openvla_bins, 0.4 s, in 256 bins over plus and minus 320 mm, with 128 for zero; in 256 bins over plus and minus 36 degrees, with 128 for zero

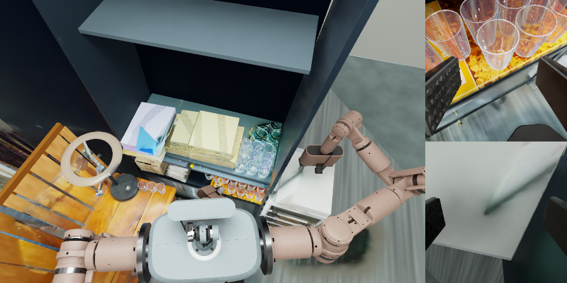R 448 131 1191, -1 52 85, -100 -1 -1, 82. L 68 281 1430, 50 -6 86, 71 61 -37, 64. Camera 1483, 0 -52 -86

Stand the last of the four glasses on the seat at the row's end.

128 128 128 128 128 128 254 130 126 134 128 134 139 201
